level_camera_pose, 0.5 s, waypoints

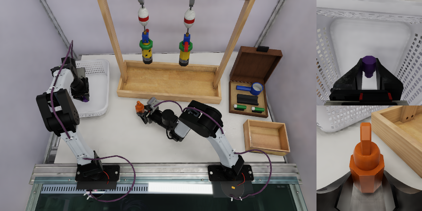R -112 903 493, -81 1 58, 58 2 81, 44. L -407 872 551, -4 97 25, -99 0 -17, 28. Camera 948, -2 87 50, 100 2 0
R472726373419501558558502581044 L398718388496597525401500483028

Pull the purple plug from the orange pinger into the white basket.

R471726373419499559559501581030 L395729389495597526402500482014
